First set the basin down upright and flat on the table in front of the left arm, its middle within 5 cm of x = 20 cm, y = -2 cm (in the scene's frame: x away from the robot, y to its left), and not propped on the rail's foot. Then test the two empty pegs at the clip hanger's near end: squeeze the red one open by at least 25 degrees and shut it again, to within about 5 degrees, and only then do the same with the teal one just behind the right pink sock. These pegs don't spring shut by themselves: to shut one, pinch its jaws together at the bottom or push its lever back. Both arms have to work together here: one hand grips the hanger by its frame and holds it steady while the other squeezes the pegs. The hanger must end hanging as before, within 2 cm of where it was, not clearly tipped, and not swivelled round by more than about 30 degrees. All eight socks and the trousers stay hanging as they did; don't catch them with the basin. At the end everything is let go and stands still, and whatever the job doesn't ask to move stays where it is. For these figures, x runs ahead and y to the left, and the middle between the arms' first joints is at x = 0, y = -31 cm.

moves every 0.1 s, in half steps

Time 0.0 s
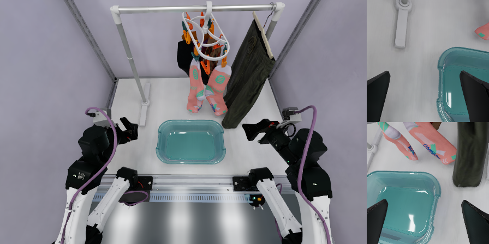C560 R561635327471520594591535520087 L433645329512536593596471499086

R491526504492500498468 L512522502494504499469
R482552508481500496468 L524546507485506498469
R469598515467502493476 L542584510472510496477
R469632526455508491500 L554608514464512495500
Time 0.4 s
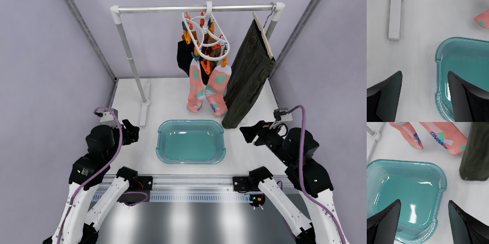C560 R555642326464528589590535525055 L438653329518544588595471496056

R474656534445518487500 L558624519459510495500
R475660536443520486500 L560624520460508493500
R471652532447518488500 L567614524462510490500
R461644528452514491500 L573608525466512487500
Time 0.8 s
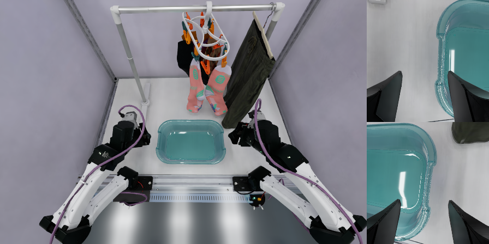C560 R550669331473560576595531509055 L446676331521567572596471498056

R461614528464512495500 L568586527474512485500
R463590529473510499500 L562568524479510484500
R475544525489508503500 L545528521493506484500
R482512520501506507500 L533500519503504486500
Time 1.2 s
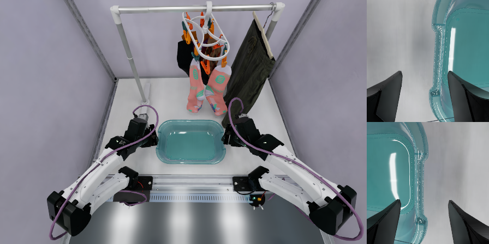C560 R546686335480575563596527500055 L452690332526577558595469499056

R488494514507504508500 L521484516509502489500
R492488509508502507500 L515484511509500492500
R494492506506502506500 L509488508506500494500
R495496504 L508490507506500494500
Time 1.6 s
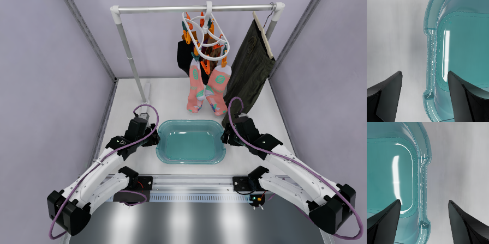C560 R545685336479573565596529499055 L454689333528575560594467497056

R496496502 L506490506505500496500
L502492504
L501496503
hold
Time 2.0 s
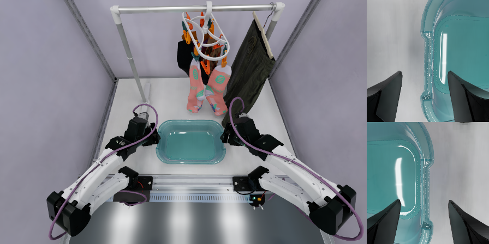C560 R545684336478572566595530499055 L454687334529573561594465497056

hold
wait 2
R497512501 L504512500
R492524502 L509524500
R486544504 L517546503
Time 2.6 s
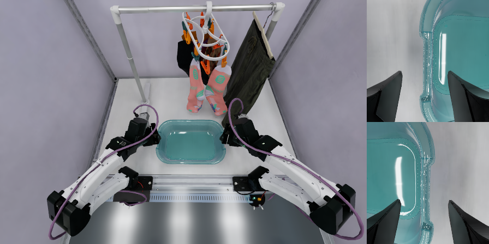C560 R544686335477572565595530500055 L455689334530573561593465496056

R482556508 L522560506
R479560513 L525564512
R477564517 L524562518
R478550519504504500500 L522548522507494499500
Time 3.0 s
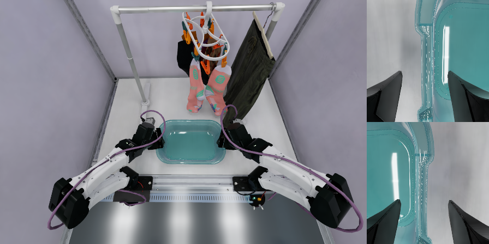C560 R542698335478574563596528500055 L459701332530576557594466495056

R479534520508506502500 L517536523508494498500
R484514521508506502500 L511512525511494497500
R491498520509506505500 L506500522510494499500
R497494517505504503500 L501494514507494499500
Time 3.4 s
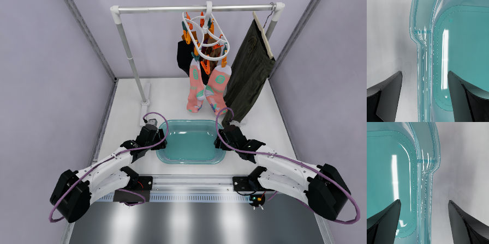C560 R539701336477573564596529500055 L461704334531574559593465495056

R501496510 L497496510504496500500
R505500507 L494500506
R504502505 L494500506
R504502505 L496502502
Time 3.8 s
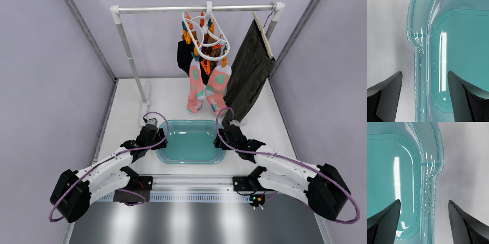C560 R539701337477572565595530500055 L462704335531573560593464495056

R503502502 L495502502
R503500502 L495502502
R503500502 L496502500
hold
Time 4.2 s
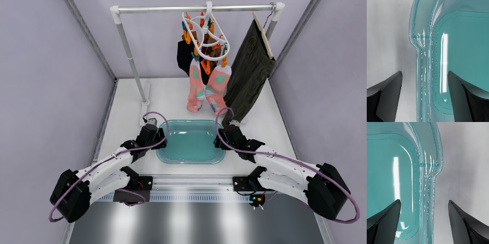C560 R539701337478572565596530500055 L461704335530573561594465496056

hold
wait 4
R500500500500500500460 L501502498500500500460
R500500500500500500460 L501502498500500500460
R500500500500500500462 L500500500500500500462
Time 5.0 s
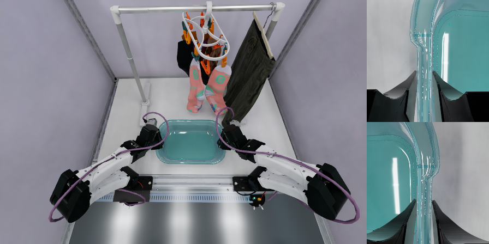C560 R539701337478572565596529499016 L461704335530574561594465496018

R500500500500500500489 L499498502500500500489
R498500499500500500491 L500498500500500500490
R498498499500500500491 L503498499500500500490
R498500499500500500491 L502498501500500500490
R498486499 L500486500
R498474499 L499474502
R500462500 L500462500
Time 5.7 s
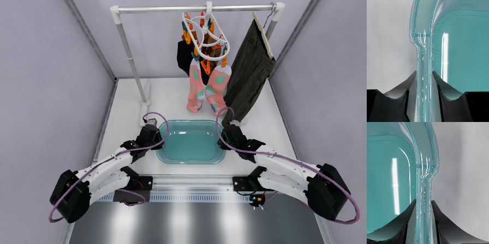C560 R539701337478573565596529500016 L461704334531574560593465495018

R499450502 L500450504
R499454506 L500454509
R500462509 L498462512503496502490
R499472511506504501490 L498474512506496501490
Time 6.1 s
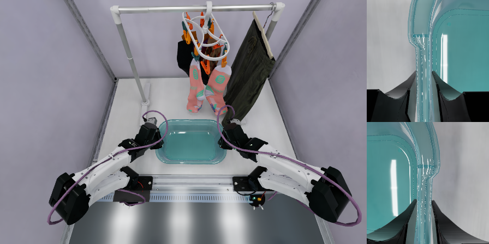C560 R539698336478574564596529500016 L461701334532575558593465495017

R499476511506504501490 L498478512506496501490
R499476511506504501490 L498478512506496501490
R499476511506504501490 L497478514506494501490
R499478511506504501490 L497478514506494501490
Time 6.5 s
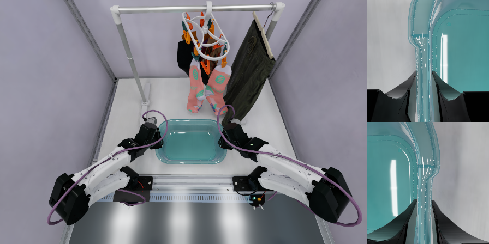C560 R540697336478574564596529500015 L461700334532575558593465495017

R499482511506504501490 L497482514506494501490
R499488511 L496488511506494501490
R497492510 L497494510504494500490
R497492510 L497496510504494500490
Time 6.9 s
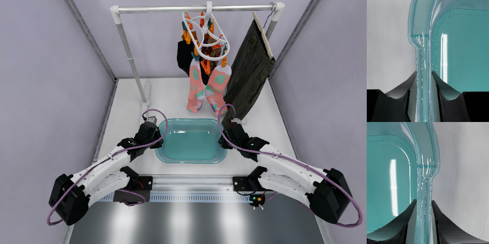C560 R540696336478573564596529500016 L461698334532575559593465494017

R498492508 L497496510504494500490
R498494508 L497496510504494500490
R498494508 L497496510503494502490
R498494508 L497496510504494500490
R498494508 L497496510504494500490
R498494508 L497496510503494499490
R498494508 L497498510
R498494508 L497498510
R498494508 L497496510
R498494508 L498498508
R473494508 L473496508
R448494507 L448496507503494499490
R404494508 L406498504
R373496506501502503490 L376506496
